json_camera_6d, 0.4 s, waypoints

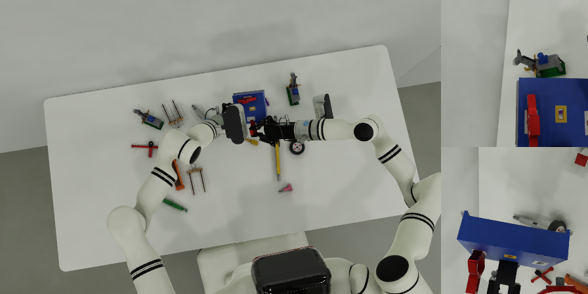R 102 -46 1196, -82 -1 57, 29 86 42, 17. L 47 -101 1211, 42 -34 84, 17 94 29, 22. Camera 1385, -1 -16 -99
{"right": {"position": [0.102, -0.046, 1.196], "rotation": [0.491, -0.510, 0.706, 0.286, 0.860, 0.423], "gripper": 0.017}, "left": {"position": [0.047, -0.101, 1.211], "rotation": [0.893, -0.021, -0.450, 0.169, 0.941, 0.292], "gripper": 0.022}}

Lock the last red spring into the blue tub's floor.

{"right": {"position": [0.088, -0.059, 1.184], "rotation": [0.466, -0.387, 0.796, 0.199, 0.922, 0.331], "gripper": 0.000}, "left": {"position": [0.047, -0.101, 1.211], "rotation": [0.893, -0.021, -0.449, 0.169, 0.941, 0.292], "gripper": 0.000}}
